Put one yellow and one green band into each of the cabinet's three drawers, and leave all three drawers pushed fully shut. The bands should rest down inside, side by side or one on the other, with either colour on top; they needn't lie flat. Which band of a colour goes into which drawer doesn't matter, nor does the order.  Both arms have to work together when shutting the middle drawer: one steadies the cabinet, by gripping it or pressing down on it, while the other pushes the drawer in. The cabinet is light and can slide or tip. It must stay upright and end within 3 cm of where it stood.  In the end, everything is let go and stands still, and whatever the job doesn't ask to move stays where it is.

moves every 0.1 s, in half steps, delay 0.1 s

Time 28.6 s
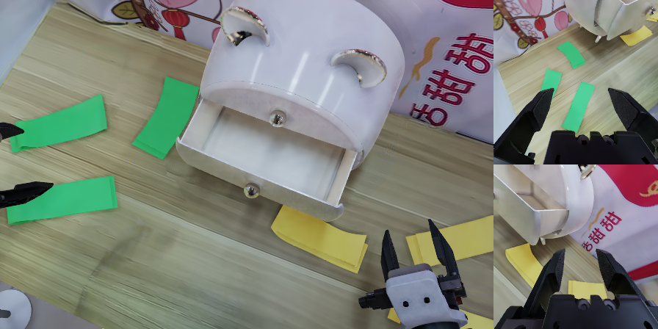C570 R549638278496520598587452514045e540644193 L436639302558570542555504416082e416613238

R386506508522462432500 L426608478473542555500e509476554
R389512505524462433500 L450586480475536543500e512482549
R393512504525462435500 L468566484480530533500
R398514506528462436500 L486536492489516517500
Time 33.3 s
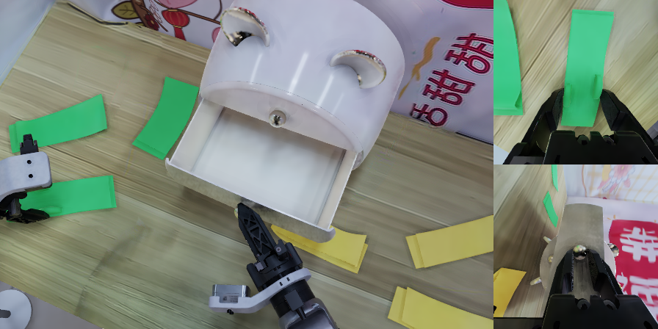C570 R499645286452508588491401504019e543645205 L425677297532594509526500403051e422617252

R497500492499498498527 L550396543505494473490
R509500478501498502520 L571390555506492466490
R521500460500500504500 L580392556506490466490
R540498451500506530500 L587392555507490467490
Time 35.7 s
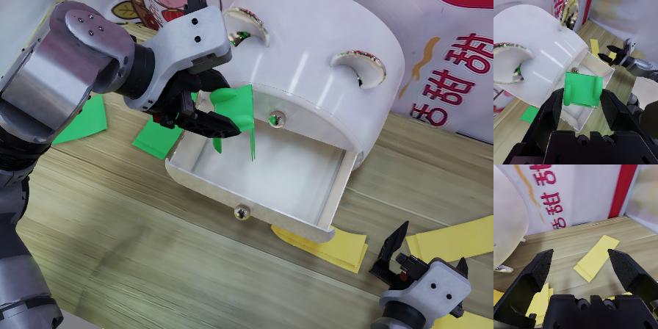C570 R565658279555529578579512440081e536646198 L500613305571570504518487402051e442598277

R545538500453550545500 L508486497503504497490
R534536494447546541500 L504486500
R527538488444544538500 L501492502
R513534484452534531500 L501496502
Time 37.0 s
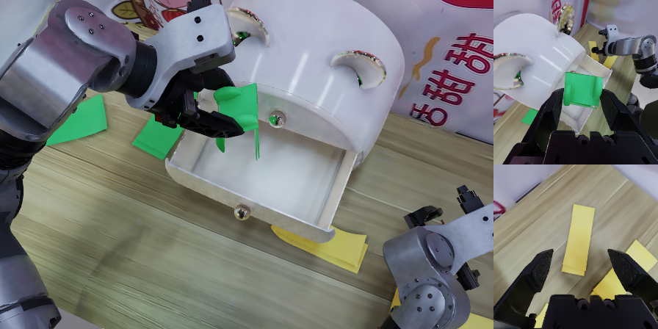C570 R574665279560576524538500408081e533642230 L501611304572569504516489402051e442596277

R498498505
R499498503
hold
hold
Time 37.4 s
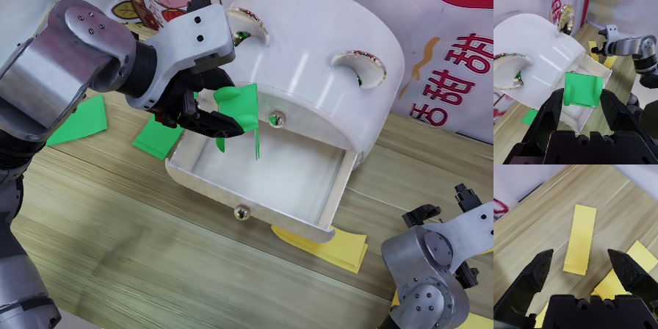C570 R574664280560576525539500408081e533642230 L501611304572569504516489402051e442597277

hold
R512522504 L498522501501496502490
R522544507 L499544503501494504490
R528556507 L498566501500494506490
R527558503 L504572499500496506490
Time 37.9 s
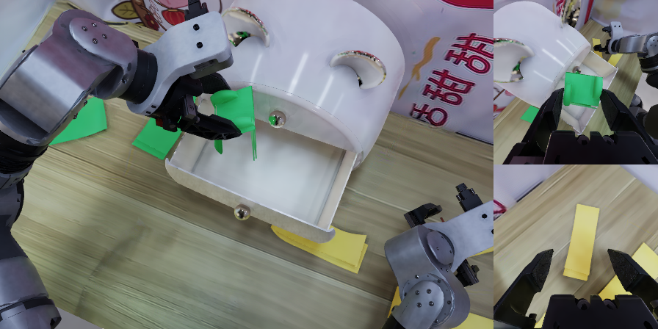C570 R575667281559576527540501408081e534642230 L500615305571570506520489403051e441599277

R517548500 L506580498500494506490
R509538497 L508582499502494506490
R505530496 L506568500502496506490e495532493
R505528496 L504556500502498506490e495520493
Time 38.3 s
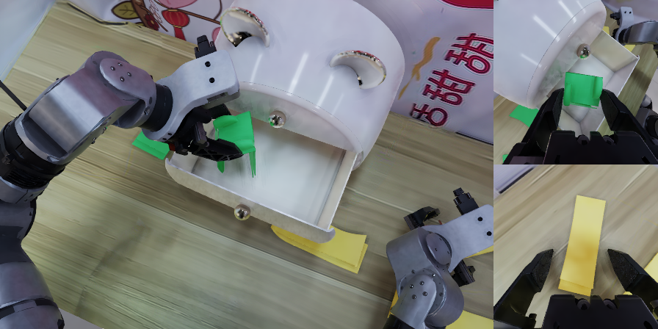C570 R578676282559576526540501408081e536642229 L500632305566574508525489404051e440608276

R506520493 L504548499502498506490
R504514492 L499552498498496507490
R500514489496502501460 L504530494499500503514
R500514489496502501460 L505514496500502500509
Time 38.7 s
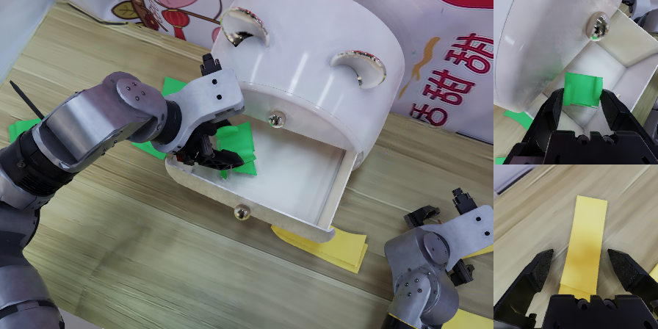C570 R579677283561575527539501408081e536642229 L500639306564576511528490404051e440611275

R497514492497500503460 L503504497500502500507
R495514491497500503460 L502504495
R493514494497500503460 L500504496
R495512493497500503460 L501502497
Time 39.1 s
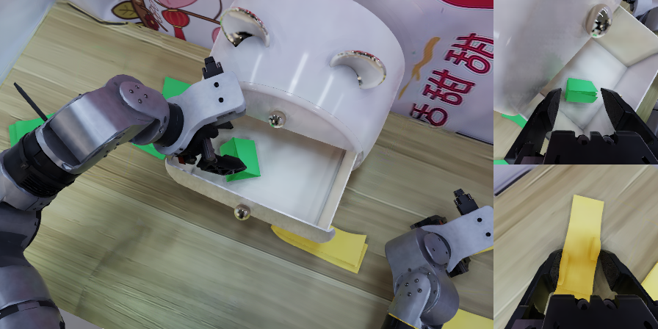C570 R579677282562574526538501408053e536642228 L501641306564577510527490404059e440611275

R495512493
R495512493
R495512493 L501472497501502497500
R495512493 L499444498502504493500
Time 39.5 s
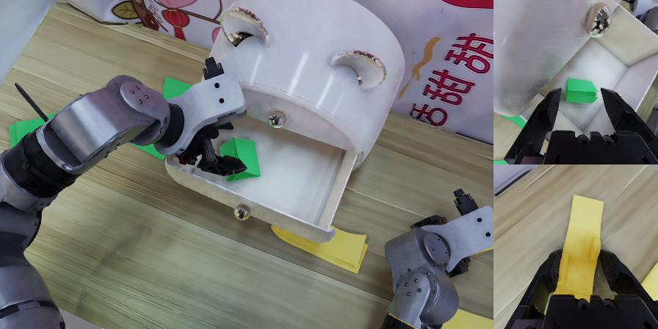C570 R579677282562574526538501407053e536642228 L501641306564577510527490404059e440611275

R495488493 L496410495501508491500
R495464493 L494396489500508489500
R493442498511480496490 L474392488498504490500
R497426510527462486490 L453396489499500492500
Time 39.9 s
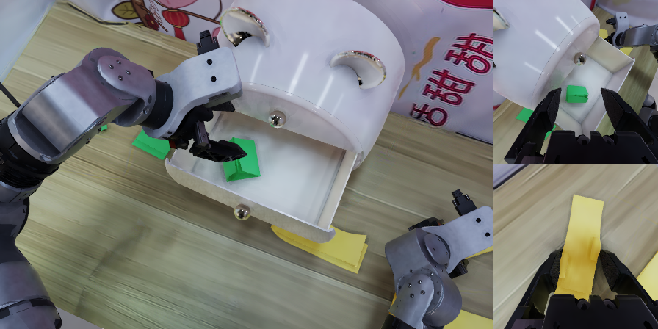C570 R578675281559576526540500408053e536643227 L500625305568573509521492403059e439603276

R491414516537444480490 L450406527507484495460
R477406525539436479490 L459420562513472500460
R465400528538434482490 L465446573512468504460
R459398528537432484490 L466466564510468505473
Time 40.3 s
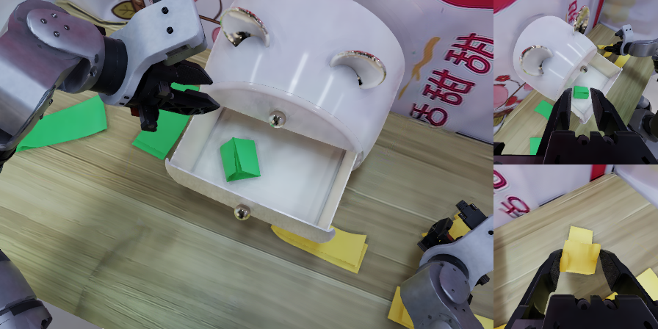C570 R577663282554564555566509425053e541645218 L494607309569569520528498404020e438594274

R451398524534432488490 L477490536503480503487
R449398519531432491490 L490498519501490502500
R442396517528430494490 L495500508e498488494
R444392515525432493490 L498498505e496486495
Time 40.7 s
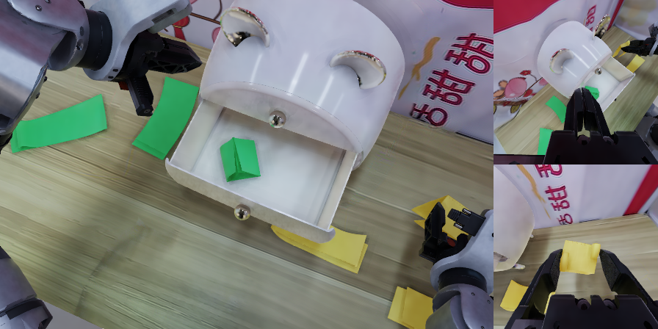C570 R569648286528548583591513462053e550642212 L491605315565570529538502408000e439591274

R433386514524430495490
R427384510522430496490
R421388506516432496490
R418392503512434498490
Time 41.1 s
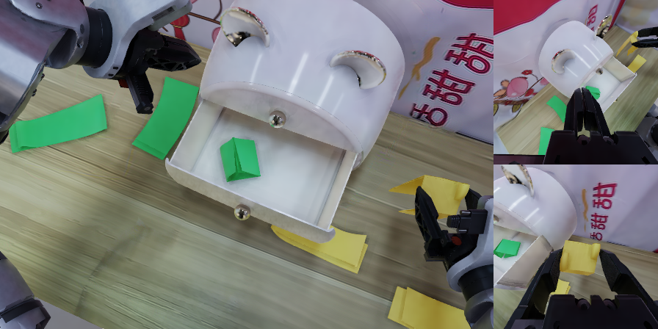C570 R556629289490537592599512506053e561633213 L491604316565570529538502408000e438590274

R409406502502434499490e545418545
R402420500495434498490e538410550
R391444511482438496490
R384462520472442493490
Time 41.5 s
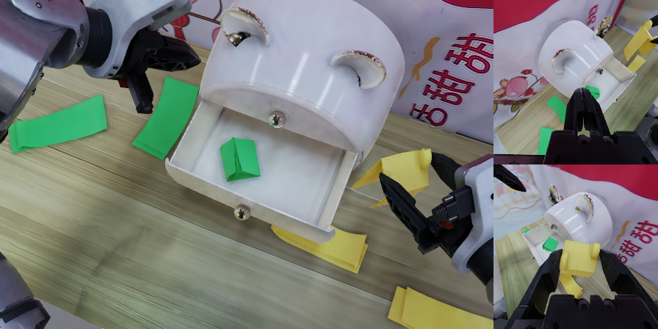C570 R539613290454537581588507547053e567618223 L491605316565570529539502408000e438590274

R393494533457458486490
R406516541446472480490e445392599
R442526540452492479490e445410571
R473526536463504482490 Le495490493
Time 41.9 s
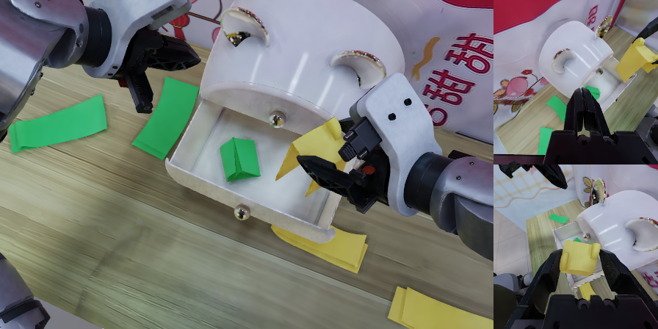C570 R518610295439559553572513568053e562602241 L491604316565570529539502408000e438590274

R491516521480506492490 Le495490493
R500498513495504498490
R508486510503506501490 L502508499
R503480509505504502490
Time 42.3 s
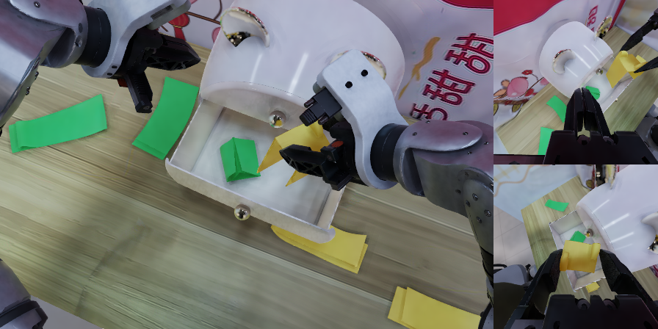C570 R515615297444570544574518565053e557595246 L490604316565570529539502408000e438589273

R503478509508504504490
R501476508508502504490
R501478508508502504490
R500486506
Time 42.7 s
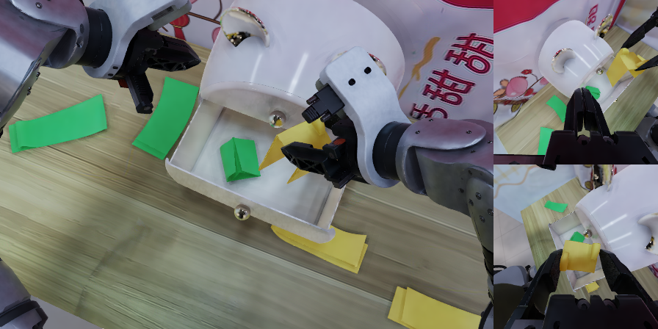C570 R516614297444570545574518565053e557595246 L490605316565570529539502408000e438589273

R501492504
R501496502
hold
hold
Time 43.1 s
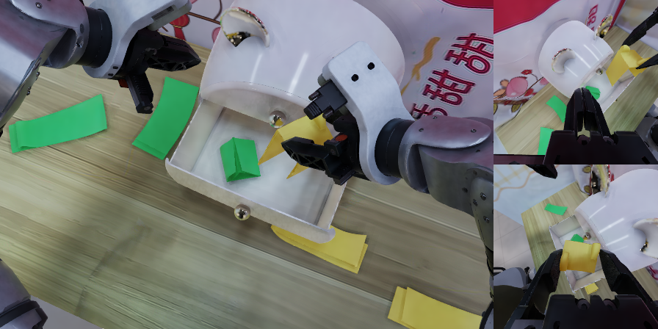C570 R516612298444568547575517564053e557594246 L491605316565570529539502408000e438589273

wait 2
R499522498497500499490
R496546495495502498490
R494568496493504494490
R489574493493502494490
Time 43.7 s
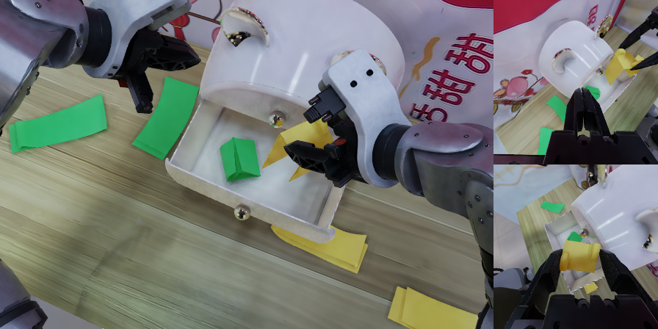C570 R516617298446570547576517562053e557597246 L490605316565570529539502408000e438589273

R494580496493504492490e506534493
R497586497493504492490e507530491
R495578498493504492490
R492570496493502494490
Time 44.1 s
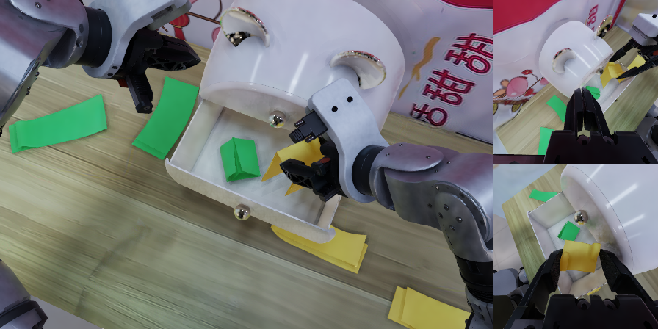C570 R517631298451574546580516558053e557604245 L490605316565570529539502408000e438589273

R492556496493502494490
R497552497493502494490
R498530501498502494514
R500518500499500498509
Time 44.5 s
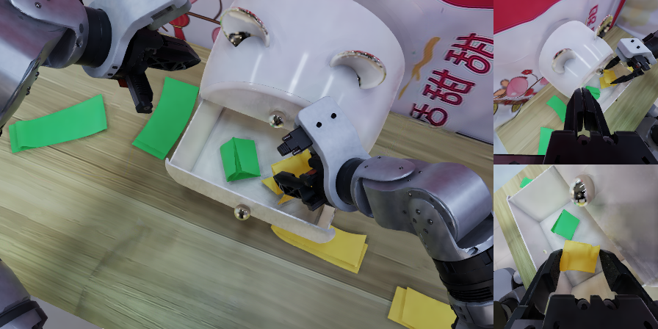C570 R515639298454577544581516557053e557608245 L490605316565570529539502408000e438589273

R499508498500500500507
R499508496
R499506496e504494499
R497504497e504492499
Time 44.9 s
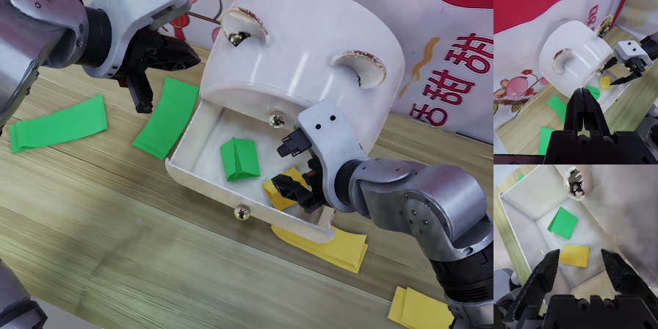C570 R516641298455578545582515556061e557609245 L490605316565570529539502408000e438589273

R496502495 L520502503
R493500498 L543504507499502498500
R497468499501496504500 L566506510
R497438499505494507500 L572506510501502497500e545498524
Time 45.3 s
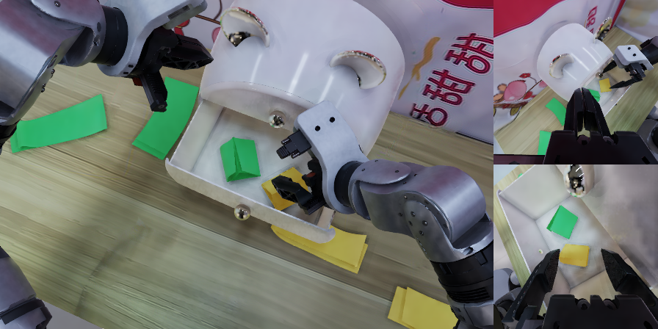C570 R516641298455578544581515557061e557607244 L495605317566570528538502407000e441589275

R498412494514490508500 L572506510e546496521
R498406490520488508500 L572510510
R490424480539476501500 L572518510
R483446472554468495500 L565522508500496500500
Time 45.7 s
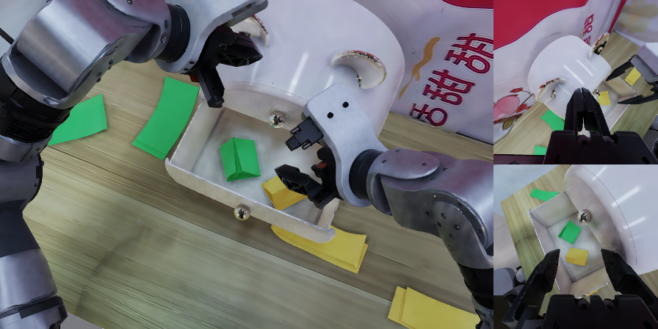C570 R516629298451573548578513561061e559602244 L507606318567569528537502407000e449589279

R479470472568464488500 L539522507
R478480476573464484500 L518524502498496501500
R475490477576466480476 L503522501
R476496481576468476476 L505520496
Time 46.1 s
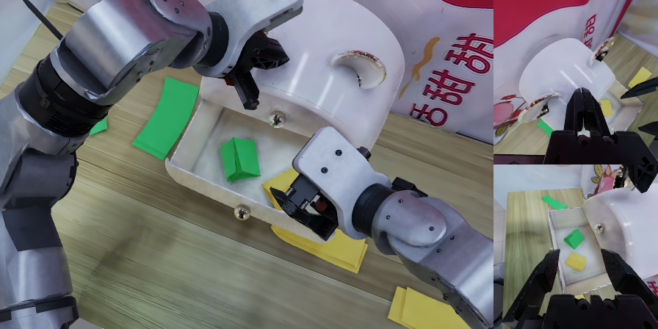C570 R513624292443556560562482576056e566606234 L514611320565569530540502408000e455591281

R473502480575470472485 L504520494
R476504481574474470500 L508518493
R477512479573478467500 L509516495e491502499
R478514476574482464500 L507520495e491502499
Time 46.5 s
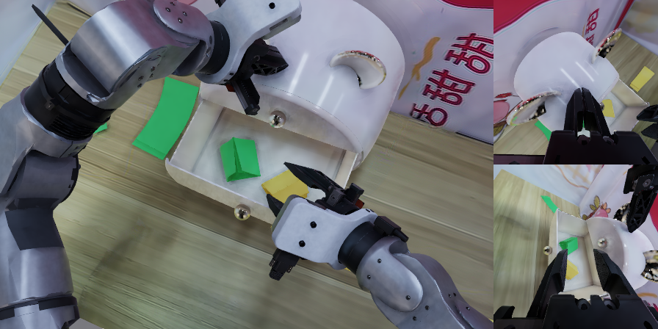C570 R509625288439538570544443569037e569612226 L514614320565569530541502409000e454593281

R477518472573486462500 L502520493
R477522466573490460500 L502518493
R476522464568494458500 L499518492495502504500
R479520465564498455500 L499518492495502504500
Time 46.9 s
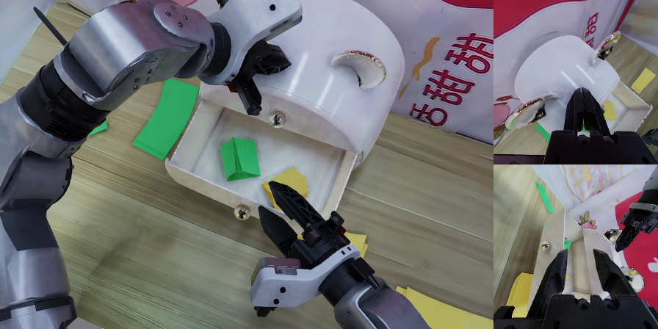C570 R506628284441519578524411540037e570616222 L515614320567567532540503409000e453593281

R486516473554506455500 L499518492495502504500
R490512480545512455500e477544508 L499518492495502504500
R498506490532514465500e477540506 L499518492495502504500
R504502494523514475500 L498516494495502504500
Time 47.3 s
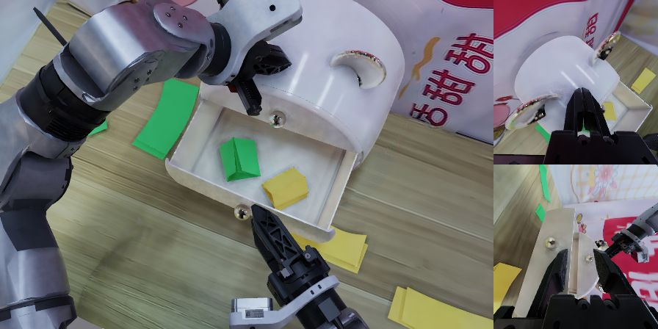C570 R503631280446510584499401511037e567620224 L515614320567567532540503408000e453593281

R506502498512510485500 L498516494495502504500
R503506497504504492500 L498518494495502504500
R500506496 L498516494496500506500
R500504494 L498516494496500506500
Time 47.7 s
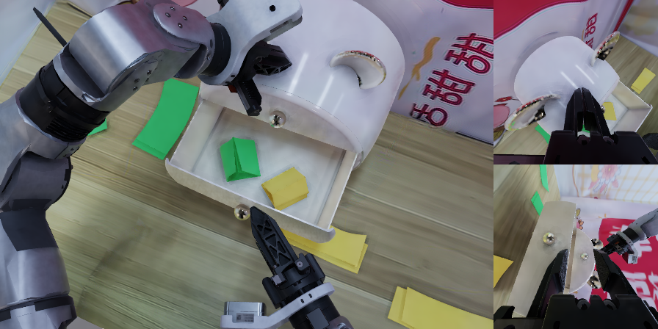C570 R503631280452508587491400504037e565624225 L515614320567567531540503408000e453593281

R498504494 L498516494496500506500
R498502494 L498516494495500504500
R498502494 L498516494495500504500
R499502496 L498516494495502504500
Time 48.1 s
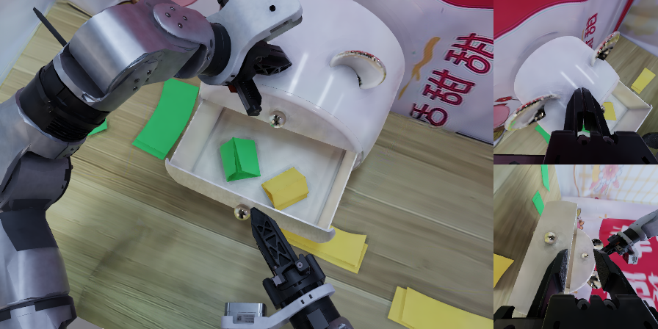C570 R503631280452508587490401504037e565624224 L515614320567567531540503408000e453593281

L498516494496502506500
L498516494496500506500
L498516494496500506500
L498516494495500504500
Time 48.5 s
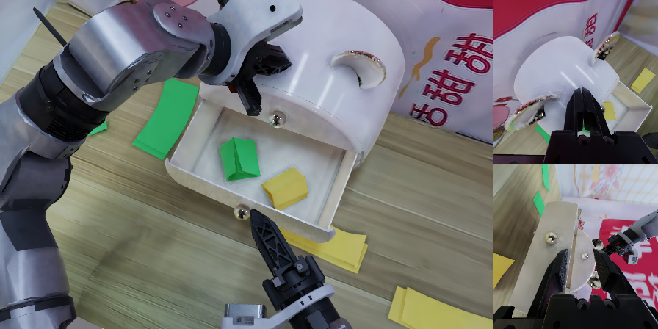C570 R503632280451509587490401504037e565624224 L515614320567567531540503408000e453593281

L498516494495500504500
R498530501 L498516494495500504500
R499560503 L498516494496500506500
R505576513 L498516494496502506500
R508576523497502499500 L498516494496500506500
R515550539 L498516494496500506500
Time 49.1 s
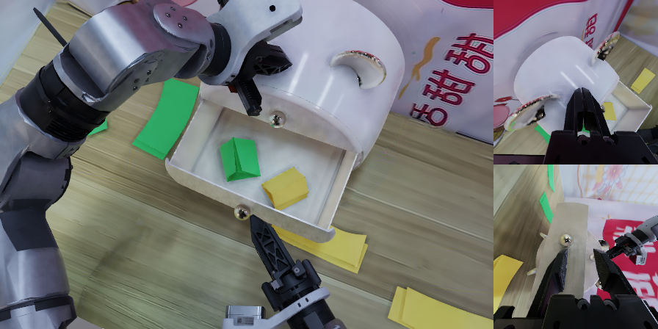C570 R503640280451508587490401503037e564626223 L515614320567567531540503408000e453593281

R521528552 L498516494495500504500
R533512577 L498516494495500504500
R540506596 L498516494495502504500
R547502604 L498516494496502506500
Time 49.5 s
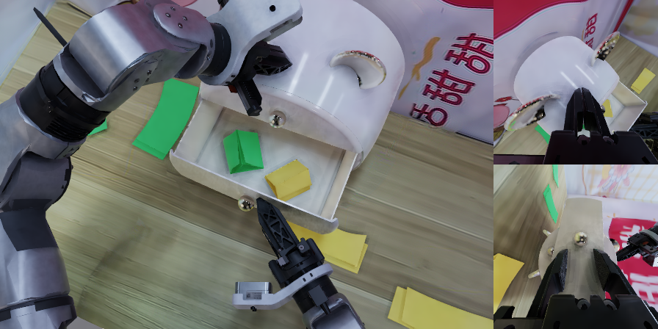C570 R505645287450508586490401503037e563626224 L515614320567567531540503408000e453593281

R548500602 L498516494496500506500
R540500579 L498516494496500506500
R534498562499506503500 L498516494495500504500
R528496547 L498516494495500504500
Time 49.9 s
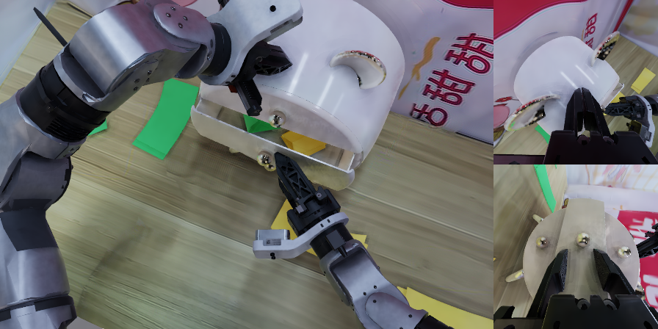C570 R511646303450509586489401504037e562623231 L515614320567567531540503408000e453593281

R522492543 L498516494495500504500
R520490531 L498516494496500506500
R516488520 L498516494496502506500
R514486497501506502508 L498516494496502506500
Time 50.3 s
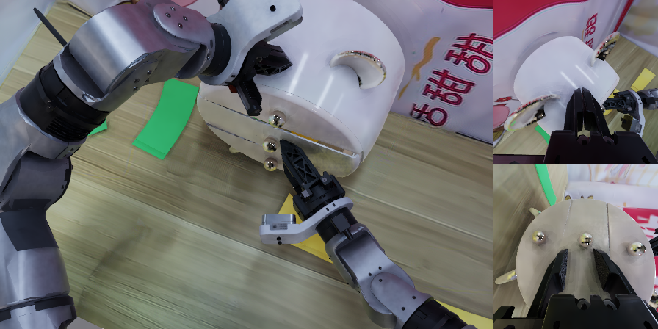C570 R513647307450509586489401505037e561622233 L515614320567567531540503408000e453593281

R516486479501506502508 L498516494496500506500
R511458462503502503505 L498494494495500504500
R502430454e534480460 L498474494495500504500
R499400468e531470469 L478442491506498504500
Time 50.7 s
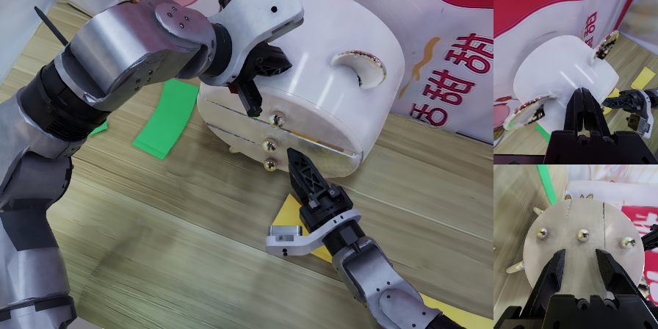C570 R516645302451510587490401506044e564621230 L515614319566569530539502408000e453592281

R497384486506500504500 L461408497523494500500
R495400504505502502500 L422418501528488500540
R494426513501506502500 L401438504524482502540e426476461
R497460514499506503500 L390488513510476503540e423494460
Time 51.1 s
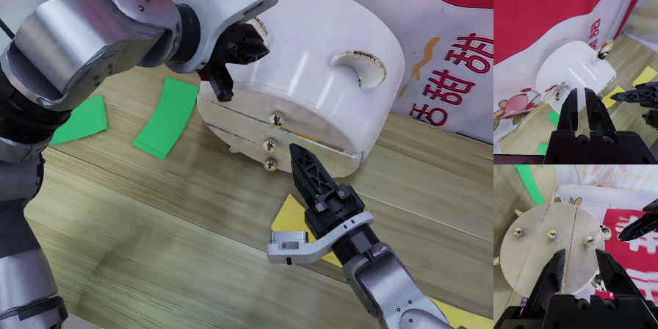C570 R514630299450509586489401504044e568616226 L505603320562567540545511411019e448587278

R502478512 L395530515498474505540
R505488509 L409568519488474507539
R505488509 L414578521486472507525
R505488509 L427588521481474507509
